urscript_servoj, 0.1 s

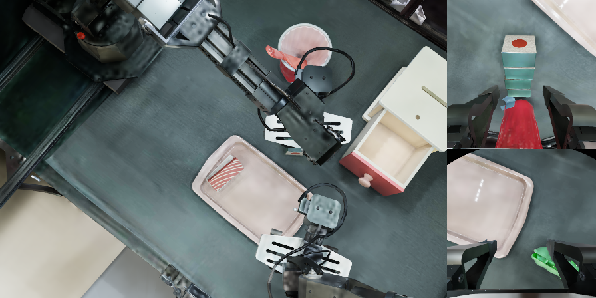R joints 25 17 15 -20 61 107, -119 -87 60, 28 10 -95, 34 -94 0, 64. L joints 0 32 -5 21 80 -132, 72 46 54, 36 25 -90, -58 82 0, 59. Camera -189 37 865, 16 11 -98, 61 -80 1
servoj([0.4397, 0.2903, 0.2598, -0.3419, 1.0605, 1.8661]) # right
rq_move(2) # right
servoj([0.0001, 0.5504, -0.0959, 0.3654, 1.3964, -2.3069]) # left
rq_move(22) # left

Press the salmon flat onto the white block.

rq_move(0) # right
servoj([-0.0222, 0.3860, 0.0567, 0.3421, 1.3300, -2.3436]) # left
rq_move(56) # left
